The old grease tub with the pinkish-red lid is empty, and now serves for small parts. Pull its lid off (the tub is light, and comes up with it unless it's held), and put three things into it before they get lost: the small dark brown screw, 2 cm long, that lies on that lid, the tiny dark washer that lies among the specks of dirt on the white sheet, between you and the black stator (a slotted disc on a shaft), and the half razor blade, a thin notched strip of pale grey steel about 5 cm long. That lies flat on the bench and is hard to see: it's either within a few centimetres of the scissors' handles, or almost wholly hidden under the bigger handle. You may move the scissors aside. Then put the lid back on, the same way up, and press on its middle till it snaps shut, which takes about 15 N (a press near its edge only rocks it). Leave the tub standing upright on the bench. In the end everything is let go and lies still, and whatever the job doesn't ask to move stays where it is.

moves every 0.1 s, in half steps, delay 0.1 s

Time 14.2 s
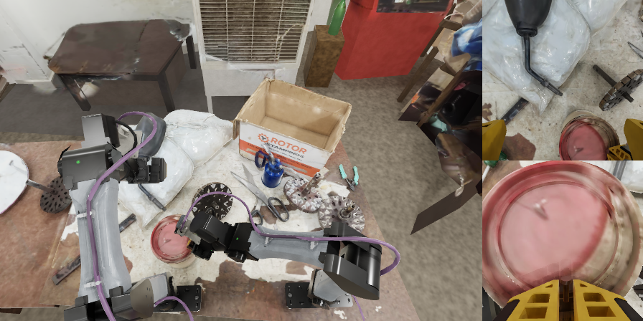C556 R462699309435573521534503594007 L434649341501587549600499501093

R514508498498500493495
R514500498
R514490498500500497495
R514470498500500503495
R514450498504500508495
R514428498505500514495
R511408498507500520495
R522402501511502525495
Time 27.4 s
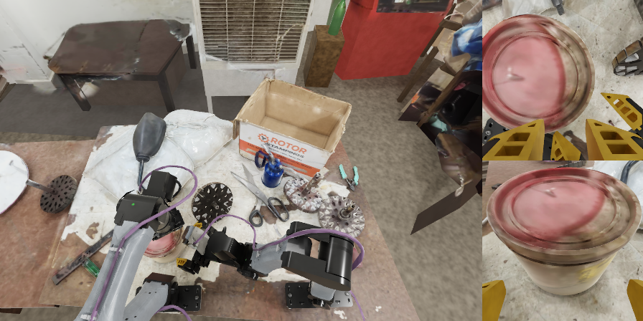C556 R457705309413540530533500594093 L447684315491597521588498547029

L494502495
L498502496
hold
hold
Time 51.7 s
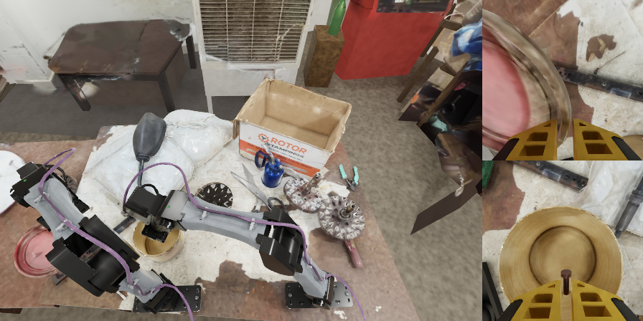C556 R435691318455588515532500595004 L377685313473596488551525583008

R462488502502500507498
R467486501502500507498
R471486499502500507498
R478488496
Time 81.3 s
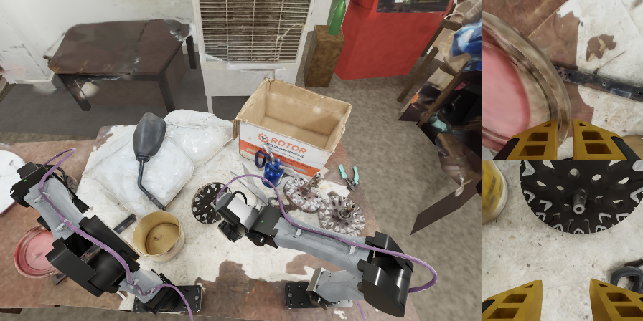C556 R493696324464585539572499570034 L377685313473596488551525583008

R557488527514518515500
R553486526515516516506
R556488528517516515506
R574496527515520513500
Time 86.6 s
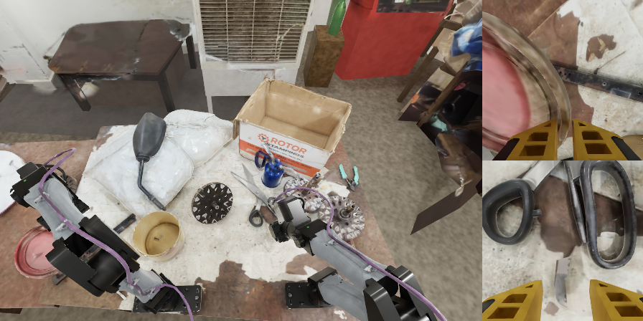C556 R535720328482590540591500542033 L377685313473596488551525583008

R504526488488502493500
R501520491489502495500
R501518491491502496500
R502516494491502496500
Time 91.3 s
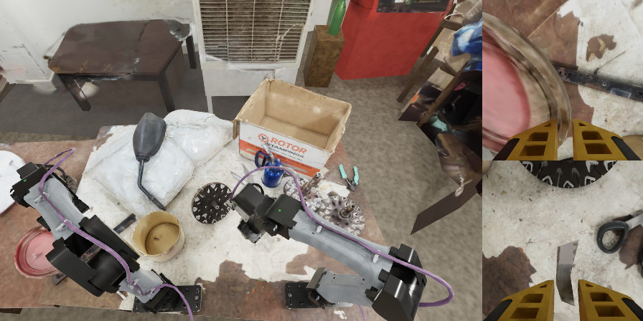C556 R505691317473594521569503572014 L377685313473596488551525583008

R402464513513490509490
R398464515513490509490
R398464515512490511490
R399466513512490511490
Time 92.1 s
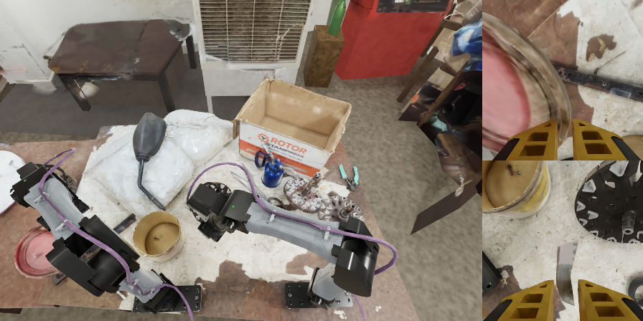C556 R474687317466592519556504583014 L377685313473596488551525583008

R395468508511486508490
R399472506511484508490
R402482503510482507490
R404488499509482504490
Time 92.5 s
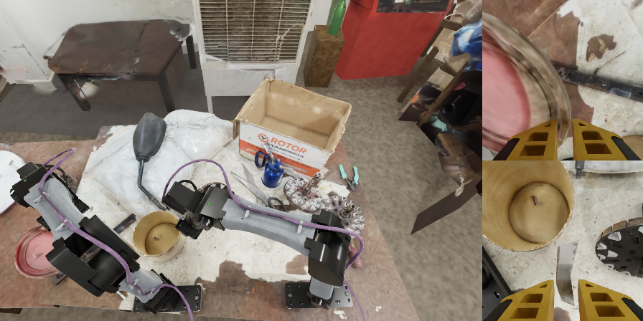C556 R459685318461590519550503586014 L377685313473596488551525583008

R413492501509482504490
R414500496508482503490
R419506496508482503490
R426504496505484504490
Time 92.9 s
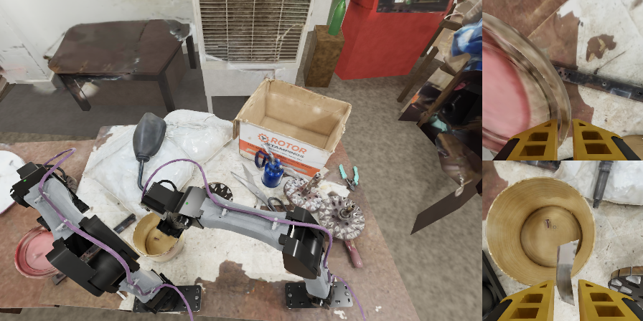C556 R447687319459589518545502590014 L377685313473596488551525583008

R436508493505484504490
R443504493505486504490
R447502491505486504490
R450500491504486505490
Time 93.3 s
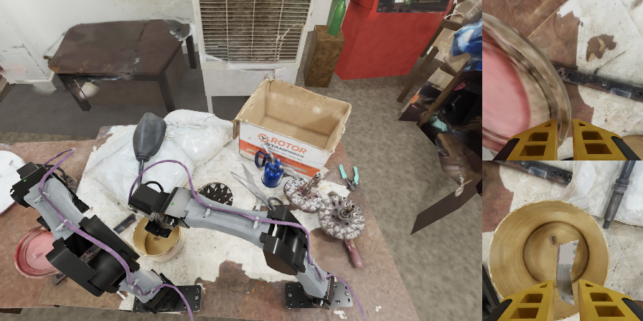C556 R438690320458589518540500592014 L377685313473596488551525583008

R458500489502488504490
R465498490502490504490
R468496489502490504490
R468496489502490504490
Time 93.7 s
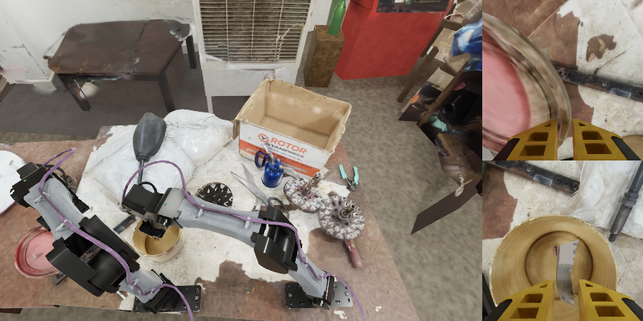C556 R434691320456588517537500593014 L377685313473596488551525583008

R467496488502490504490
R467498488502490504490
R469498488502492501490
R477496488502492501490
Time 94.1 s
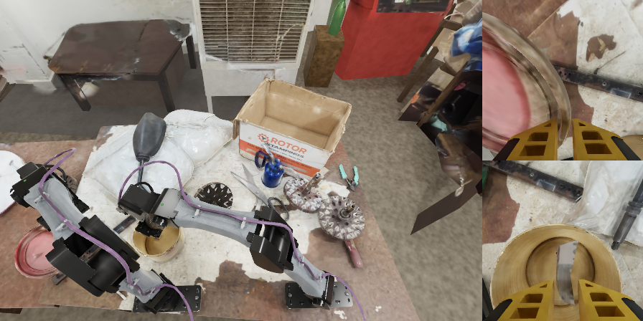C556 R430692320455588517535500594014 L377685313473596488551525583008

R482496487502494501490
R492498484
R493498485
R492498487
R492498487
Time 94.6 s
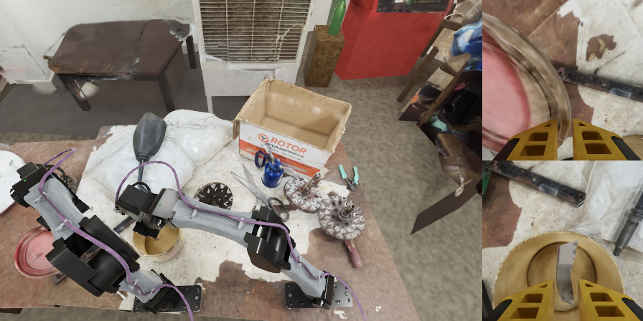C556 R429692320454587517534500594014 L377685313473596488551525583008

R494498488
R495498494
hold
hold
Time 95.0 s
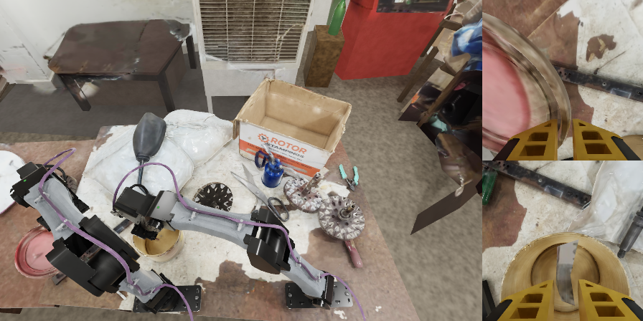C556 R428691319454587516532499595014 L377685313473596488551525583008

hold
hold
hold
hold
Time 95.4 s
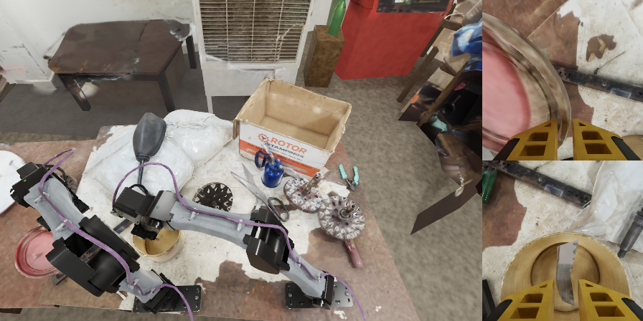C556 R428692319454587516532499595014 L377685313473596488551525583008

hold
R502516501498500496490
R502534501498500493490
R504562501494500488490
R507582500493500482490
R509584501493500482490
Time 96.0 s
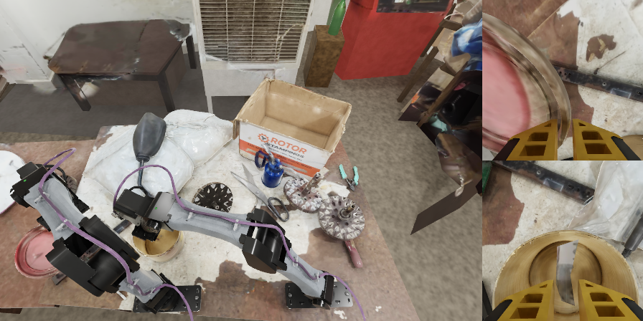C556 R428698318458590514532499595014 L377685313473596488551525583007

R512582501495500484490
R512568501495500486490
R510556500497500488490
R510550500495500489490
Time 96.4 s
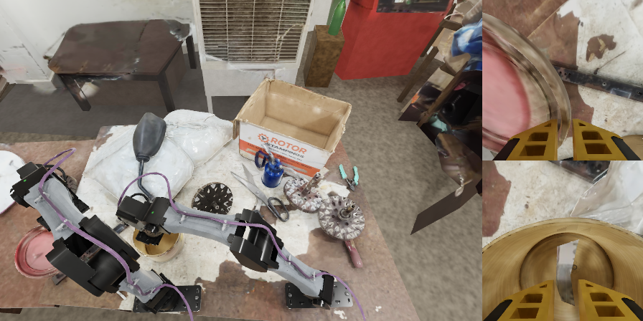C556 R429709318465593512531499595014 L377685313473596488551525583007

R510546500497502490490
R510536500498502493490
R510528500498502493490
R509528501498502493490
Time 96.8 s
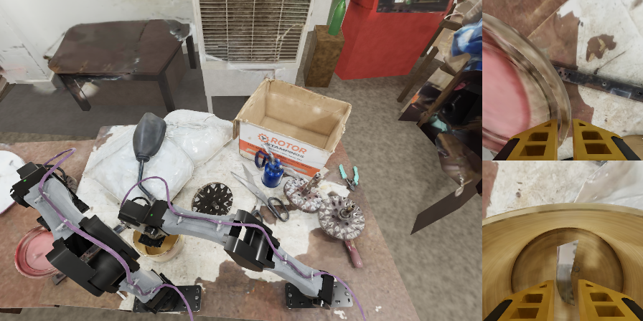C556 R429714318469594511531499595014 L377685313473596488551525583007

R510532503498502493490
R509528501498502493490
R509522501
R509520501
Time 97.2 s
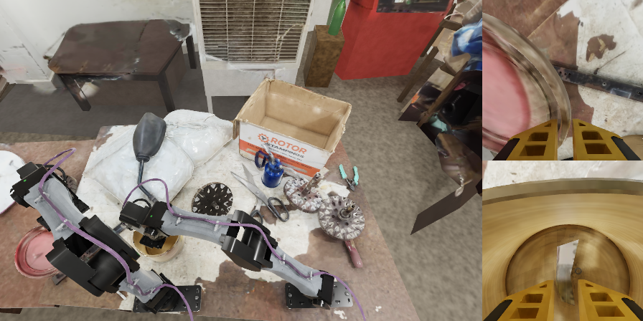C556 R430718318471595510531499595014 L377685313473596488551525583007

R509518501498502496514
R507516500498502496512
R507516500498502496510
R507514500
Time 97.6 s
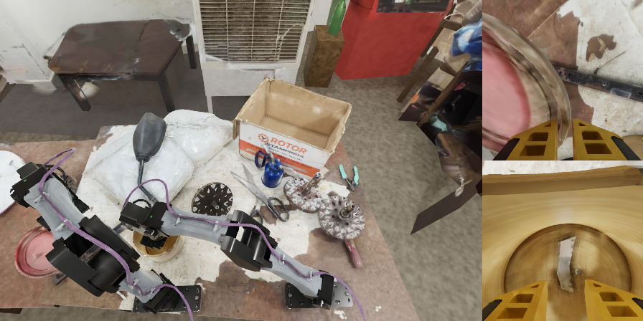C556 R430719318472595510531499595025 L377685313473596488551525583007

R506510502
R506508502
R507508500
R506508499
R506508499
R506508499
R506508499
R506508499
R504506501
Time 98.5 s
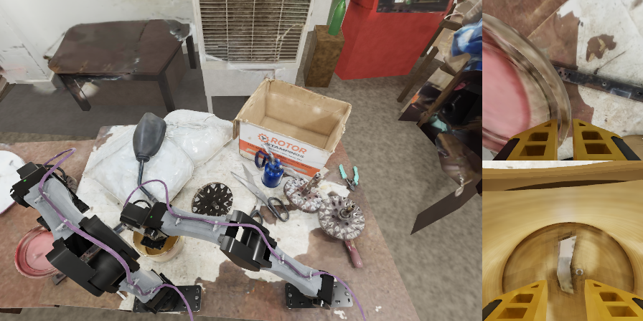C556 R431720317472596509531500595025 L377685313473596488551525583007

R502504501
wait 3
R499484502502500504500
R496470502502500507500
R492432504505500514500
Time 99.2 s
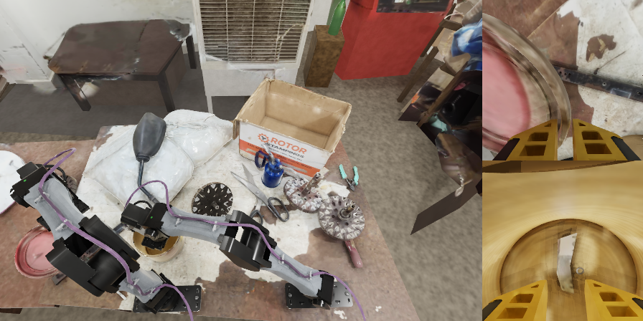C556 R431721317473596509531500595025 L377685313473596488551525583007

R485394507509500521500
R482356507510500530500
R482322507513500537500
R482342507511500533500
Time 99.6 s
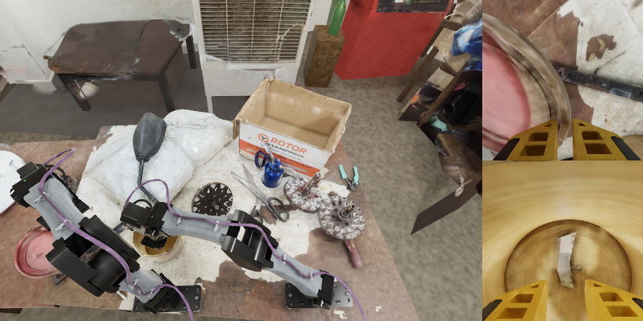C556 R431716317470595510531500595025 L377685313473596488551525583007

R489344505511500533500
R493352502510500530500
R520354497510502530500
R544350490510504530500
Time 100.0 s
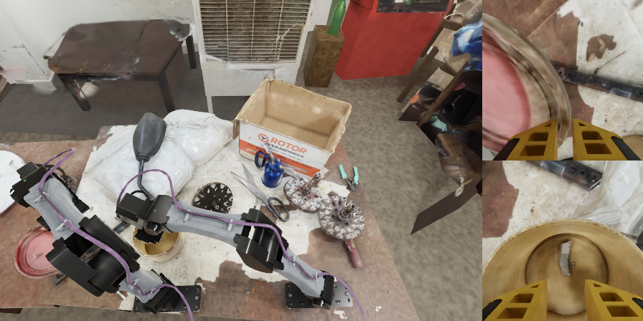C556 R429700318460591513532500595025 L377685313473596488551525583007

R568372485510506524505
R567392489510508524505
R552420496509508521500
R555438496509508519500
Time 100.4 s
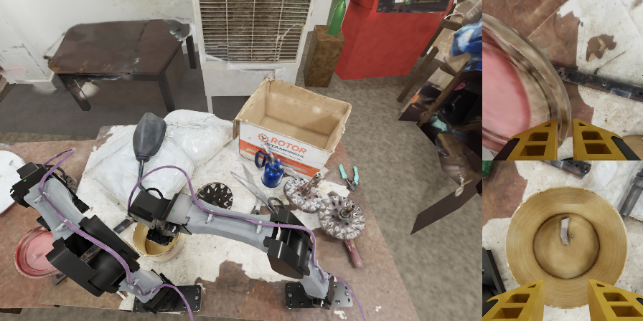C556 R442690314458590514533501594029 L377685313473596488551525583007

R558442498510508517500
R556440498510508517500
R556430501510510520505
R559430501512510521505
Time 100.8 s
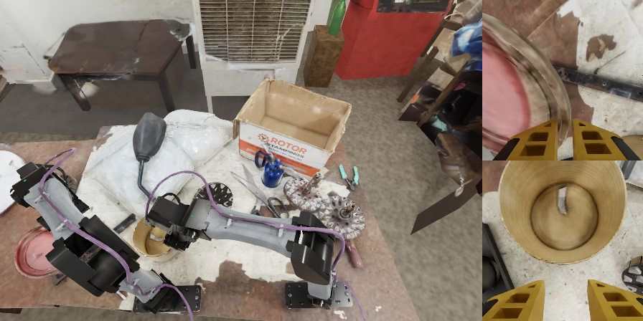C556 R454690310460591514535501594030 L377685313473596488551525583007

R558438502511510518500
R560442502513510517500
R563444502511512515500
R560452502512512514500
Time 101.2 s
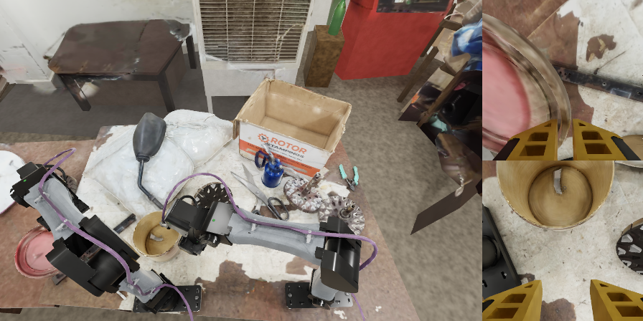C556 R465688308460590515538502592034 L377685313473596488551525583007

R558450502512510514506
R552454503511510513506
R548460505510508510500
R542462506510508510500
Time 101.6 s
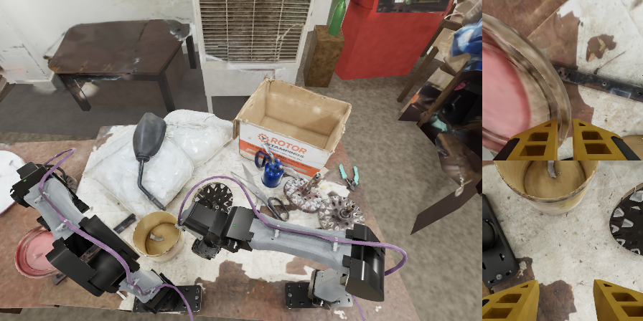C556 R475686306459590517542502591039 L377685313473596488551525583007

R538466505510508507500
R532468506508506506500
R530468507508506506500
R528470506508506506500
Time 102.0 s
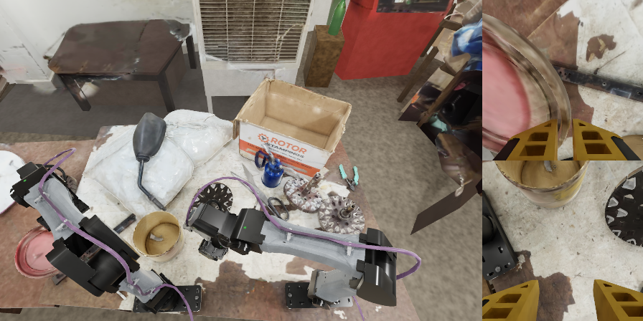C556 R479685305459589517543502590039 L377685313473596488551525583007

R530470502509506504500
R529470504509506504500
R529470504509506504500
R524470505508504506500
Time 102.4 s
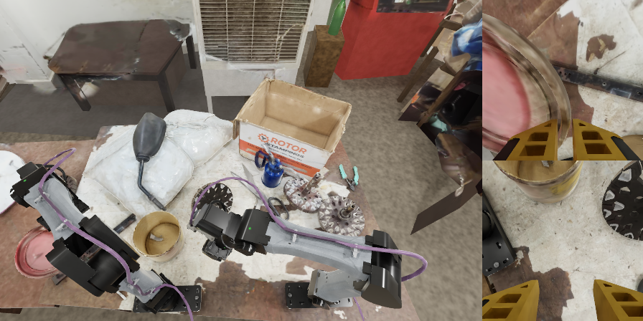C556 R481685305459590518544502590039 L377685313473596488551525583007

R521472505510504507500
R515472506510504507500
R514472508510504507500
R509470509510502507500
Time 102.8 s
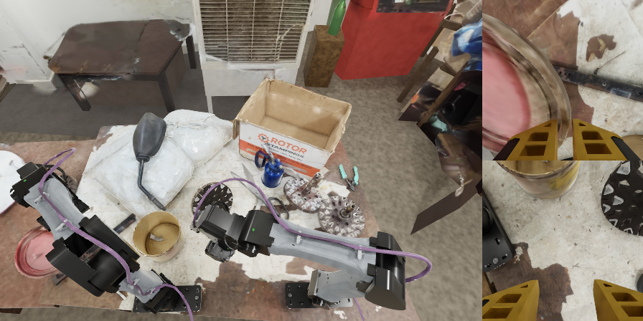C556 R483685304460590518545502590039 L377685313473596488551525583007

R509470509510502507500
R509472509508502506500
R505482506505502504500
R502494504
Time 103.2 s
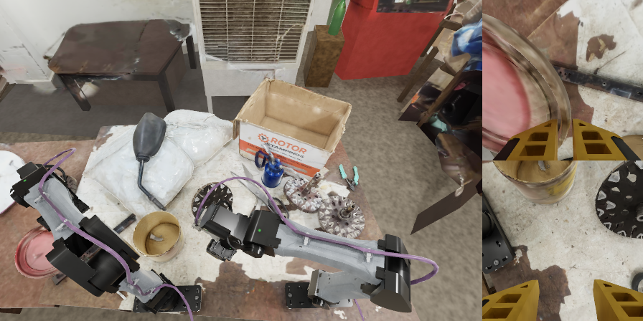C556 R484681305457588522546501589039 L377685313473596488551525583007

hold
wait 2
L515500503498502499493
L532500506498506499493
L560502509497508498493
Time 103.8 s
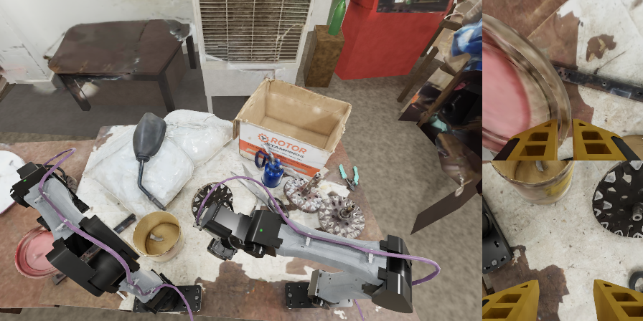C556 R484682305457588522546500589039 L377686313474596488551525582007

L585502512497512498493
L592498510497510498493
L594496504495508496493
L593500501492508497493
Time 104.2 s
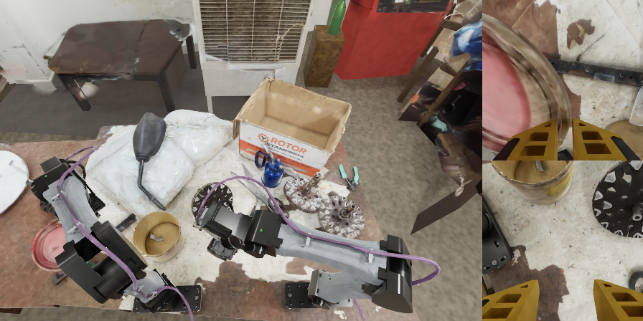C556 R484682305457588522546500589039 L388686317473596490558524578007

L596504498491508496493
L597504496491506496493
L595502495490506497493
L594502494490504497493
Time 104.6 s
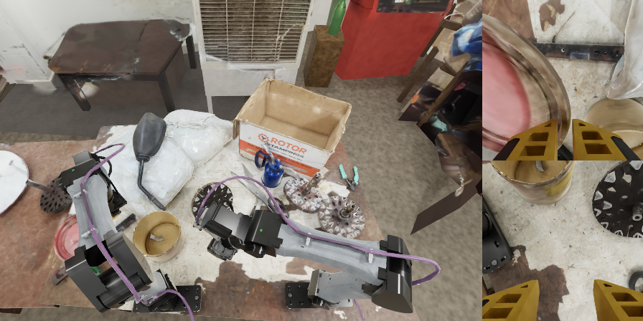C556 R484682305457588522546500589039 L404686321474596492565524572007

L593502491490504497493
L593504488490504497493
L591504487490504497493
L591504487488504496493
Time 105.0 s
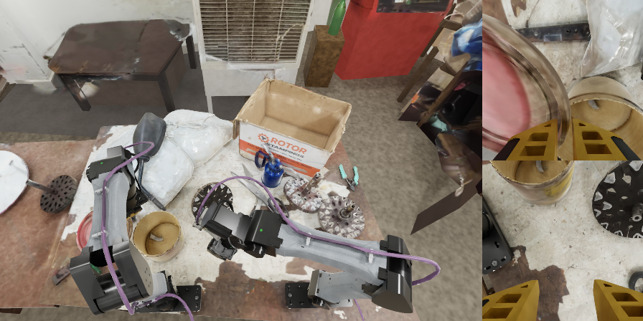C556 R484681305457588522546500589039 L417686324475596492570524567007

L591504487488504496493
L591506487488504496493
L591510487486504495493
L585514488486502495493
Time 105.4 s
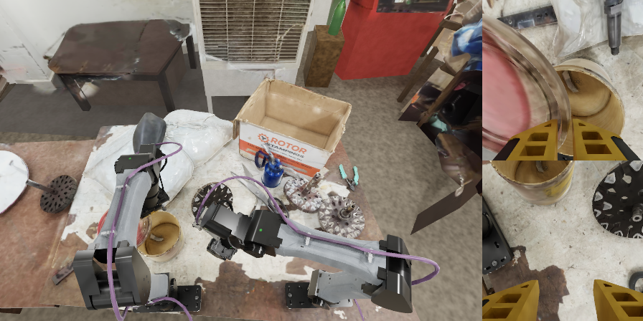C556 R484681305457588522546500589039 L431686326474596493575524561007

L559514486485498497493
L551514488485496497493
L544512487487496498493
L545512489488500496493
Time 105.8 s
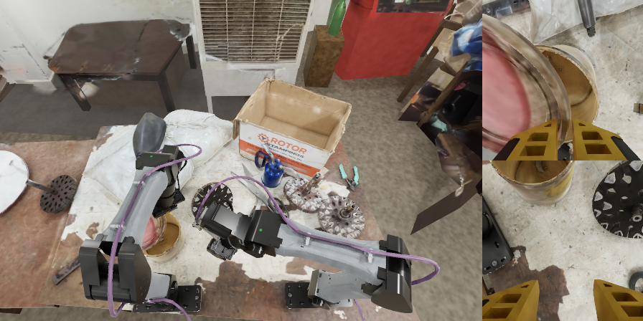C556 R484681305457588522546500589039 L442689327475596492577525558007

L540510489490500497493
L527506490490498497493
L521508491488498499493
L519510491488498499493
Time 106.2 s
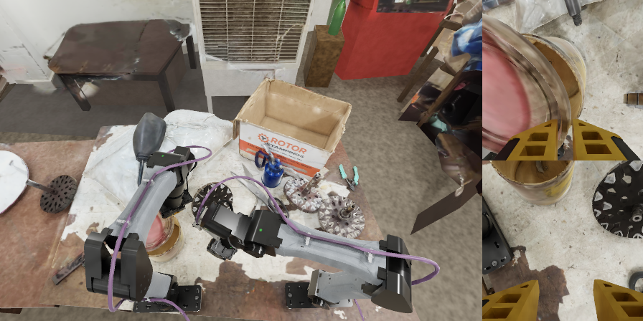C556 R484681305457588522546500589039 L446690327476597491578525557007

L519512491488498499493
L520514493488498499493
L516510492488498499493
L516512492488498499493
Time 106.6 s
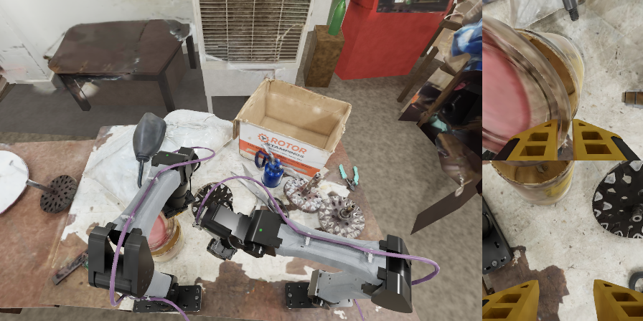C556 R484681305457588522546500589039 L448691327476596489578526557007

L513512492490498500493
L513510492491500499493
L510508493491500499493
L509506491493500500493
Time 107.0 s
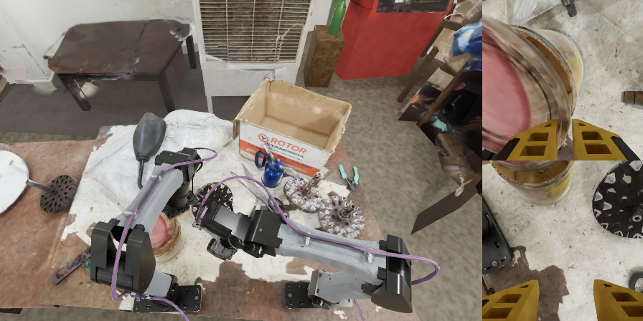C556 R484681305457588522546500589039 L449692327476596487578527556007

L508506493493500500493
L508506493493498500493
L508506493493498500493
L508504493493500500493
L505502494
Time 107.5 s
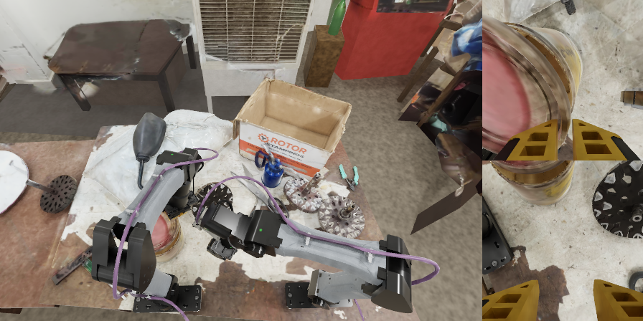C556 R484681305457588522546500589039 L450693327476596486578528556007

L502498494
L499498494
L499498494
L499496494
L499496494
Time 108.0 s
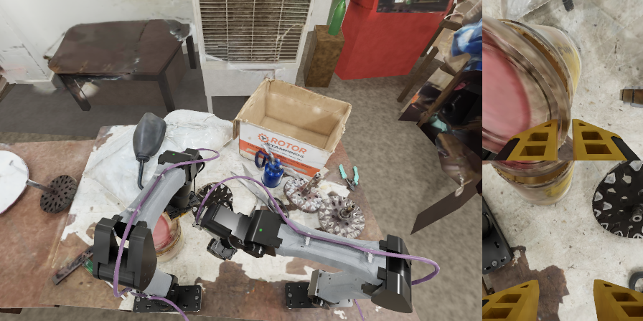C556 R484681305457588522546500589039 L450693326476596485578528556007

L498498496
hold
hold
hold
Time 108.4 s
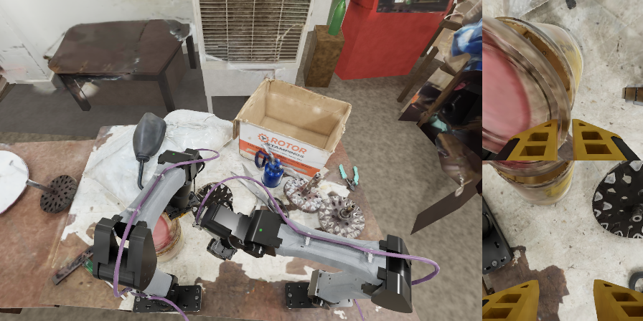C556 R484681305457588522546500589039 L450693326476596484578529555007

hold
L500502500
L500506500
L500512500
L500518500
L500520500498500499493
L500526500
L500530500
L499530502
L499528504500500500493
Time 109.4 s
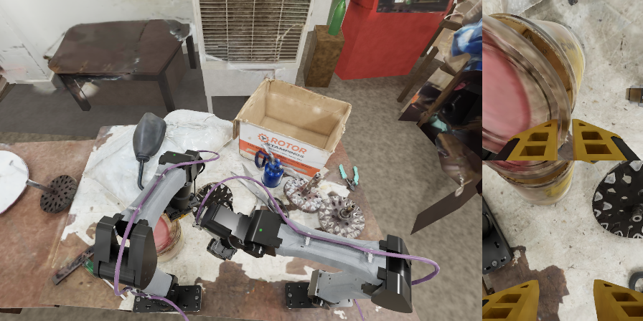C556 R484681305457588522546500589039 L450695325476595482578530555007

L501524506
L501522506501500498521
L499518504503500500521
L499516504503500500517
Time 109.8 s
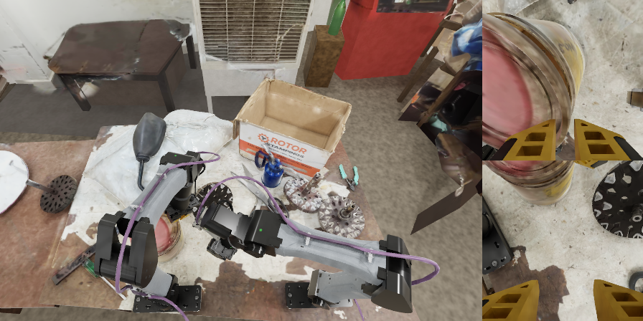C556 R484681305457588522546500589039 L450696325476595481578531555027

L499516504
L499516504
L499512504
L501508506
